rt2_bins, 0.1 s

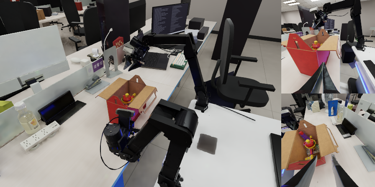R 449 -132 229, 20 84 -50, 97 -26 -5, 37. L 273 144 147, 26 -96 -5, -97 -26 -1, 0. Camera -26 613 688, 37 -72 -59, -89 -46 0

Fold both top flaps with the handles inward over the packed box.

0 132 125 110 135 127 137 146 128 128 128 128 128 128 255
